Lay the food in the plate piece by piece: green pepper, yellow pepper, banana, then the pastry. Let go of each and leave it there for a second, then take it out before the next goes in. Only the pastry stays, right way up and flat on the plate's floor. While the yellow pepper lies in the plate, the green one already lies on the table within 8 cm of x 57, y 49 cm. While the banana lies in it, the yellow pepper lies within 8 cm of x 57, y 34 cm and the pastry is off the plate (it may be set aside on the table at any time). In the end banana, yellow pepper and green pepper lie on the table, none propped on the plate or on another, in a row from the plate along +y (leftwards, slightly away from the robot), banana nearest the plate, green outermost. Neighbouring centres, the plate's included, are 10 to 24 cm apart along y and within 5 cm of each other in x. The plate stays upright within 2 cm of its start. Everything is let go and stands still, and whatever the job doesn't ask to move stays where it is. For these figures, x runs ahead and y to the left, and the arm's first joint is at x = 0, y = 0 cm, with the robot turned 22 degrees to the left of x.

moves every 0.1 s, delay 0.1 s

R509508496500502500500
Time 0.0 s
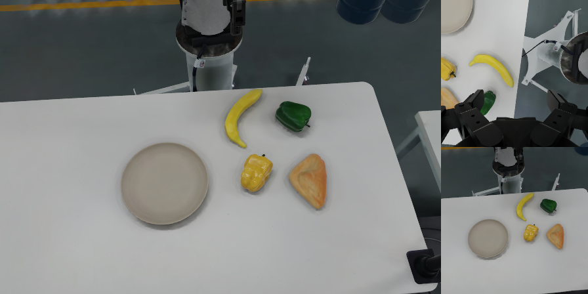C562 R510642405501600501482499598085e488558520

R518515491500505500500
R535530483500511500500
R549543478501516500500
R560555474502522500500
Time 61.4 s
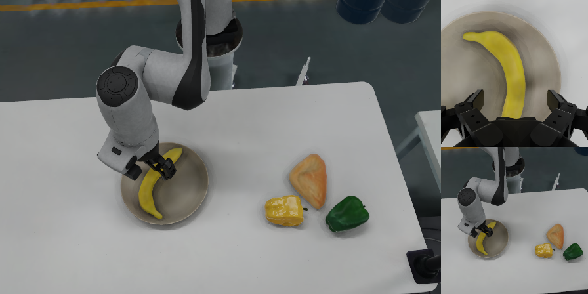C562 R461700339499600500415499553085e485569432

R500519493500499500488
R500526494500498500483
R500530494500497500491
R499528495499496500492
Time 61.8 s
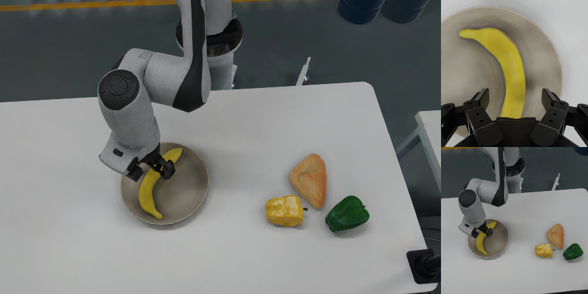C562 R462704340499600501415499553064e485570431

R499524496499496500500
R499517495498496499500
R499511494498497499500
R499507493498497499500
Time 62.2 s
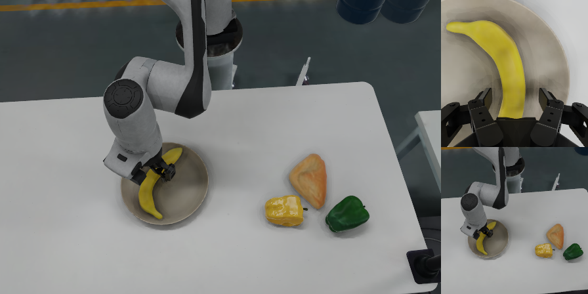C562 R461709341499600502414498552064e485573428

R499505493498498499500
R499504493498498499500
R499504493498498499500
R500505494498498499460
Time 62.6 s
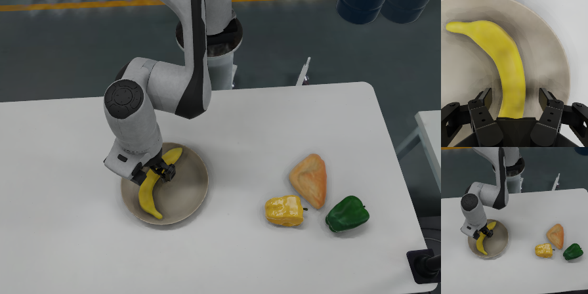C562 R461709341499600502414498551064e485573428

R500504495498499499460
R500503496499499499460
R500502497500500499460
R500500498500500499460
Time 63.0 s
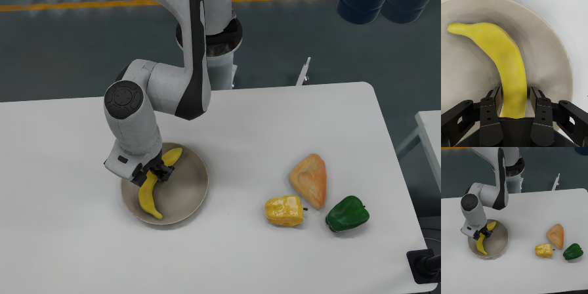C562 R461710340499600500413499550037e484573428

R501499498500500499468
R501500499500500499470
R502500500500501499471
R502500500500501500471
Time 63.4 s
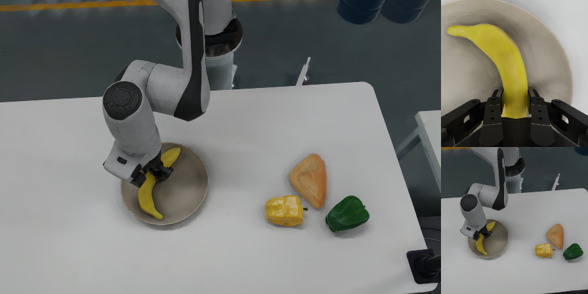C562 R461710339499600500413500549029e484574427

hold
hold
hold
hold
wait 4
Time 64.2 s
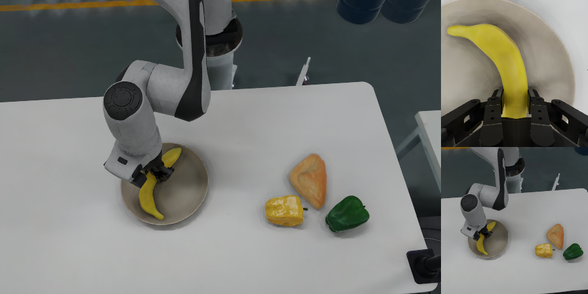C562 R462710339500600500413500549029e484574427

hold
R498500501
R498500501
R498500501
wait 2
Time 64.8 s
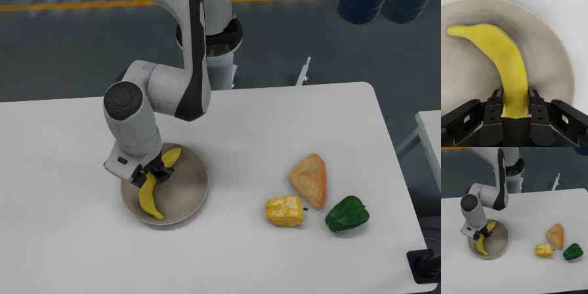C562 R461710339499600500413500550029e484574427

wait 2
R501488503
R502477505
R516463501
R529452499
R552454493501503500490
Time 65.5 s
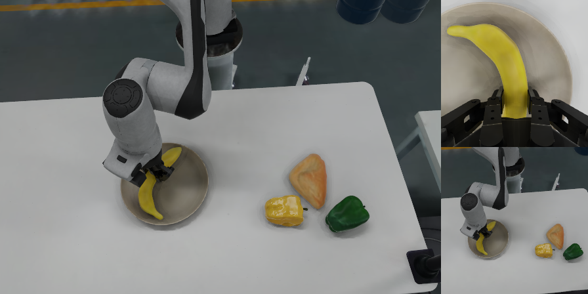C562 R463707338499600499414500550028e486572429

R569462489501505500490
R579475487501508500490
R583487486502509500490
R579495484502510501490
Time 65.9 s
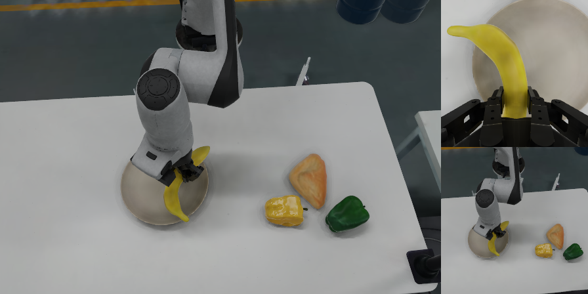C562 R483697334500600499417501556028e492569432

R575499481502509501490
R557512482501507502490
R541525484501504502490
R519534488501502502490
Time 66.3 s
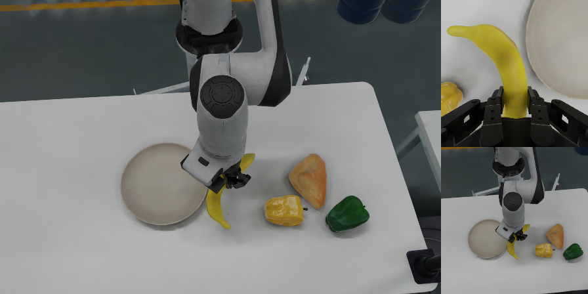C562 R510697329501600499423501564028e500571429

R504538490
R496534491
R494528493
R494520496
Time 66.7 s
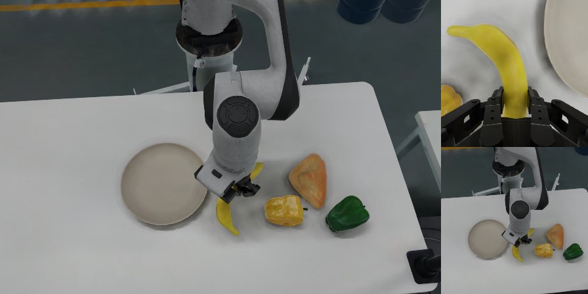C562 R512708329501600501424500565028e503576424

R494514498
R495507497
R495502497
R496499497
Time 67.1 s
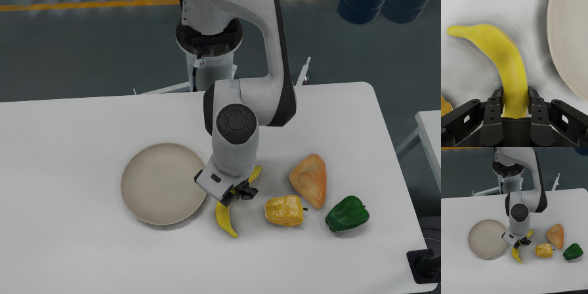C562 R511712329500600501424500565028e503579423

R496500497
R496500497
R496500497
R497500498
R498500499
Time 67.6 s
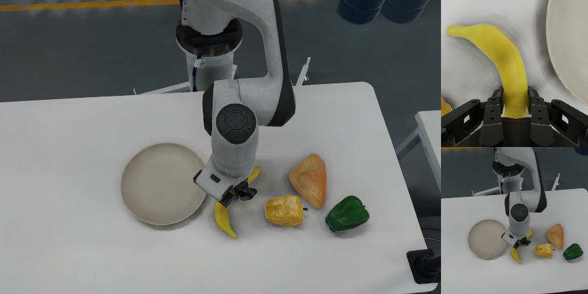C562 R511712329500600500423500564029e502579422

hold
hold
hold
hold
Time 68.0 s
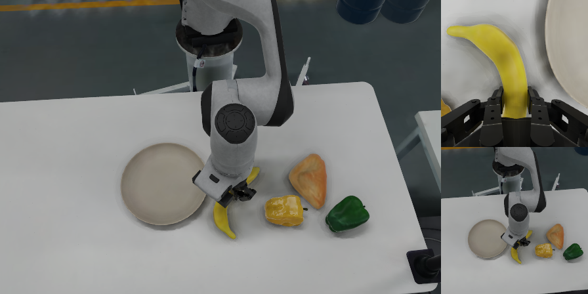C562 R510712328500600500423500564029e502579422

R500500500500500500536
R500500500500500500536
R500500500500500500536
R500500500500500500527
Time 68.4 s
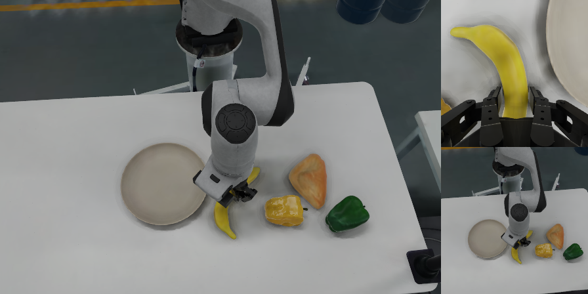C562 R510712328500600500423500564041e502579422

R500500500500500500518
R500500500500500500509
hold
hold
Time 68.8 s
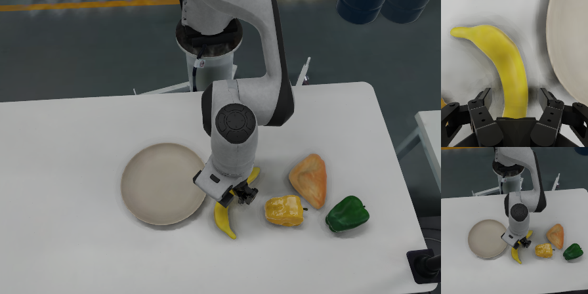C562 R510712328500600500423500564064e502578423

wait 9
R500488500
R500475501
R512458505501500500510
R524444510501500500510
R548446520502498501512
R568454528502496501505
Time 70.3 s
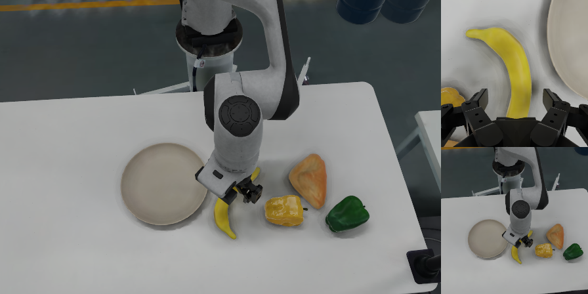C562 R515701327500600498423501564075e503575426

R581471536502493501509
R584485541502490501505
R581494541502489501500
R577497539502489502500
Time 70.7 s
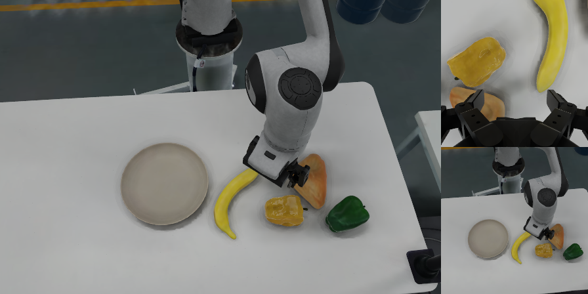C562 R539695334501600498419502558084e509570432

R567500533502489502500
R559503529501490502500
R538511520501492502500
R521519512501494502500
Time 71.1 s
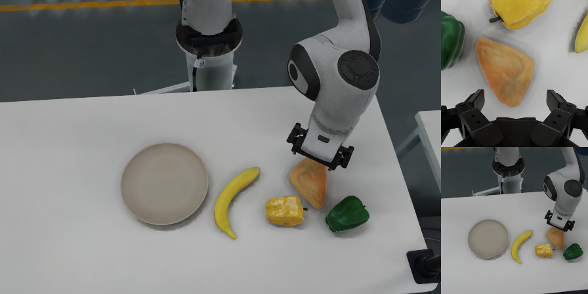C562 R562695344501600499412501548084e515571434

R506517504501497501500
R500512499
R498505497
R499500497
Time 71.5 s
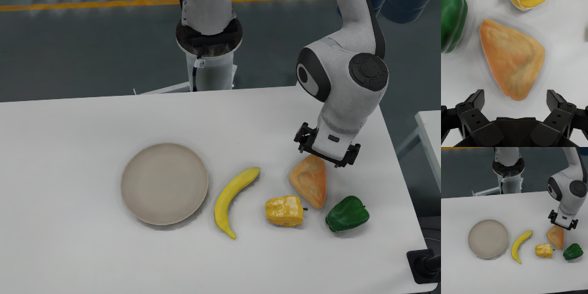C562 R566700347500600500411500545084e518572433

R499498496
R500498497
R500498497
R499499498
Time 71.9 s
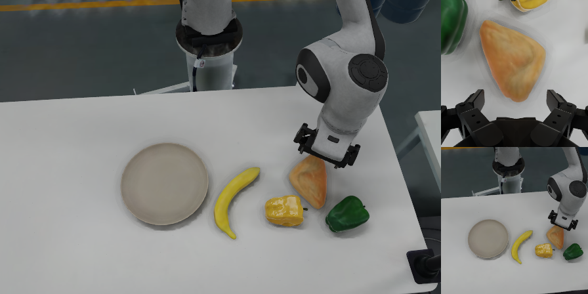C562 R566700346500600500411500545084e518572433

hold
hold
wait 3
R502510499
R504519497
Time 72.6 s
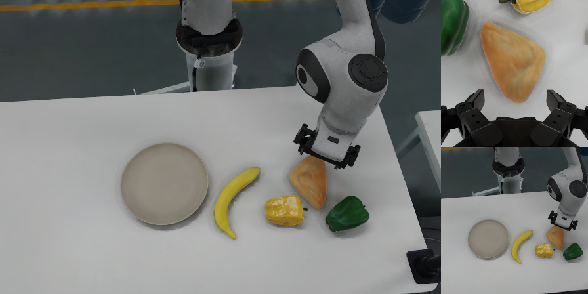C562 R566700346500600499411500545084e518573432

R504526497
R504530497
R503528498
R502524498
